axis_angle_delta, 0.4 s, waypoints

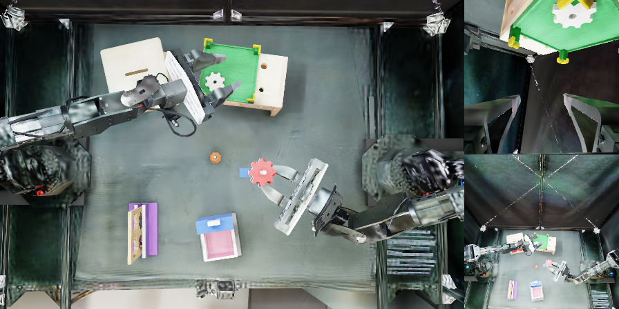R -1 -59 278, 50 87 -2, -87 50 0, 17. L 205 -4 240, 41 -81 -43, 86 49 -12, 58. Camera -2 2 884, 6 -2 -100, 0 -100 2

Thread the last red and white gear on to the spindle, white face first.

right position: 0.0 0.0 0.0; rotation: -0.50 -0.63 0.59 0.1; gripper: 0.0
left position: 0.8 2.8 -4.2; rotation: 0.73 -0.33 0.59 8.6
